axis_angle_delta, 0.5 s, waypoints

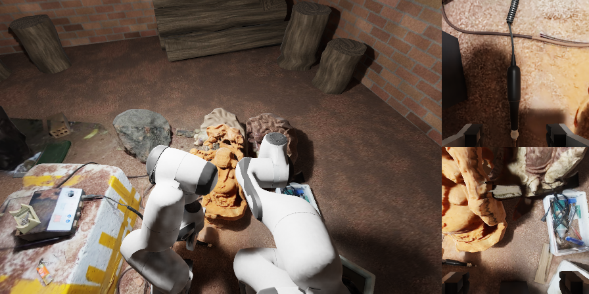R 338 -193 473, 3 -2 -100, 1 -100 2, 77. L 193 112 132, -12 1 -99, 98 -16 -12, 54. Camera -123 -29 1259, 63 3 -78, 5 -100 0

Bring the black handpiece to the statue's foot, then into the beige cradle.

left position: -1.0 1.2 -7.2; rotation: 0.43 0.52 0.74 0.9; gripper: 5.7
